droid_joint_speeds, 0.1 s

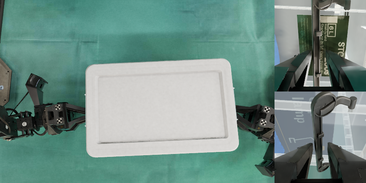R joints 63 26 71 -97 88 96, -65 -202 95, 32 95 -5, 1 5 100, 18. L joints -39 25 65 -51 -88 -91, -78 122 93, 19 -98 -4, 2 -4 100, 18. Camera -153 9 790, 18 1 -98, 1 -100 -1

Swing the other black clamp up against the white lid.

[0.30, -0.21, 0.10, 0.30, -0.04, -0.11, 0.74, 0.00, 0.00, 0.00, 0.00, 0.00, 0.00, 0.74]
